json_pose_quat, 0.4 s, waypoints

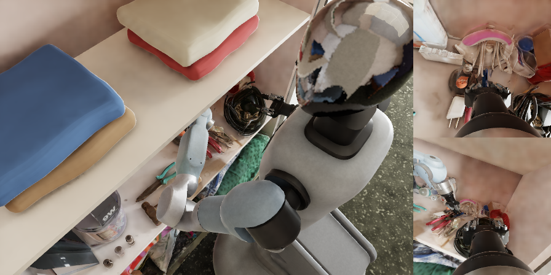R 351 -317 170, 97 8 -24, 16 -92 35, 42. L 534 -134 25, 40 -33 -85, -9 -94 33, 23. Camera -46 445 1124, 37 -42 -83, -75 -66 0
{"right": {"position": [0.351, -0.317, 0.170], "rotation": [0.087, 0.770, 0.174, 0.608], "gripper": 0.042}, "left": {"position": [0.534, -0.134, 0.025], "rotation": [0.172, 0.962, -0.011, 0.212], "gripper": 0.023}}

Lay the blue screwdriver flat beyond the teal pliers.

{"left": {"position": [0.529, -0.134, 0.047], "rotation": [0.172, 0.962, -0.012, 0.214], "gripper": 0.000}}
